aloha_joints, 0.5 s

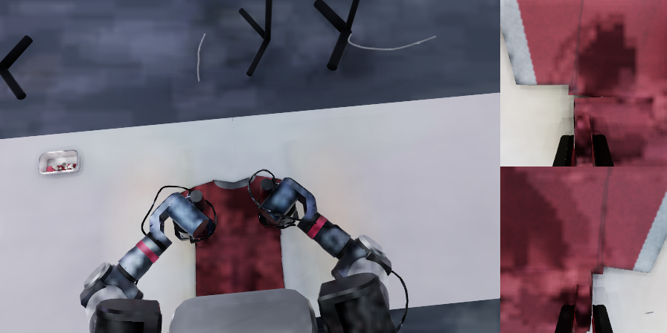R joints -41 -25 34 -90 -29 90 -47, 311 -126 27, 0 0 -100, 4 -100 0, 12. L joints -40 31 -37 -94 32 89 40, 297 141 25, 0 0 -100, 5 -100 0, 12. Camera 1 -30 1305, 37 -2 -93, -10 -100 -2
[-0.690, 0.533, -0.647, -1.641, 0.552, 1.551, 0.704, 0.26, -0.724, -0.441, 0.597, -1.566, -0.507, 1.569, -0.828, 0.26]

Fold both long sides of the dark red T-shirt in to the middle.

[-0.715, 0.525, -0.637, -1.805, 0.553, 1.733, 0.599, 0.18, -0.732, -0.477, 0.632, -1.577, -0.554, 1.543, -0.830, 0.17]
